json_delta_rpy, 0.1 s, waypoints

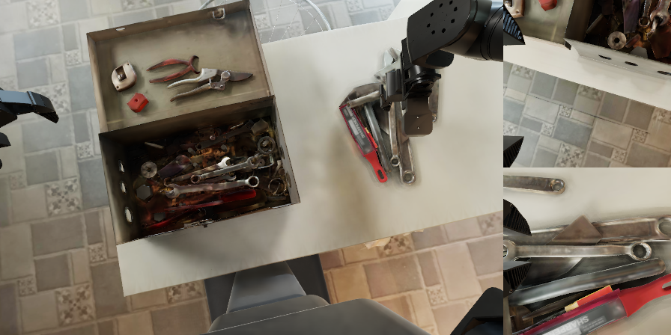R 405 -433 66, -6 -29 -96, 21 93 -29, 28. L 468 373 221, 1 0 -100, -28 96 0, 93. Camera 227 -16 772, 14 -3 -99, -21 -98 0

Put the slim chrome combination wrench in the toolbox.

{"right": {"position": {"x": 0.1, "y": -3.7, "z": -23.3}, "rotation": {"roll": 0.2, "pitch": -0.7, "yaw": -0.8}, "grip": 0.31}, "left": {"position": {"x": -0.1, "y": 0.0, "z": 0.3}, "rotation": {"roll": -0.1, "pitch": 0.0, "yaw": 0.0}}}
